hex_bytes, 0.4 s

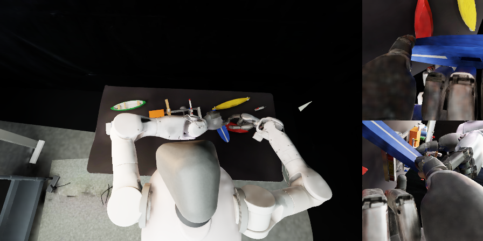R 283 1008 334, -90 36 -25, 1 -56 -83, 28, tips -43 -79 193, -40 -117 197, -20 -80 98, 0 -81 92, 18 -88 81. L 213 1000 345, 27 87 41, 86 -41 30, 52, tips -47 68 193, -46 135 199, -16 79 100, 3 80 94, 21 85 83. Camera 1156, 0 94 34, 100 0 0

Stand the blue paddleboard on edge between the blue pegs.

7FD7FD8008037F97FEAEA8008008008008008008008008008008008008008008008088098008107FE809992800800800800800800800800800800800800800800800
